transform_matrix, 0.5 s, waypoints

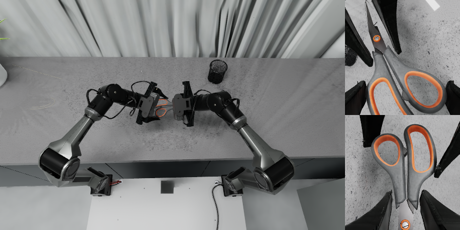R 258 -40 185, 33 63 -70, 86 11 50, 29. L 251 20 178, 11 -74 -66, -77 36 -53, 85. Camera -153 -30 887, 46 0 -89, 0 -100 0
right matrix: -0.397 0.856 0.331 0.258 0.766 0.111 0.633 -0.040 0.505 0.505 -0.700 0.185; gripper: 0.029
left matrix: -0.628 -0.770 0.109 0.251 -0.567 0.357 -0.743 0.020 0.533 -0.529 -0.661 0.178; gripper: 0.085

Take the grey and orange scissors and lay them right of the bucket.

right gripper: 0.000
left matrix: -0.634 -0.766 0.102 0.251 -0.560 0.364 -0.744 0.020 0.533 -0.529 -0.661 0.178; gripper: 0.099
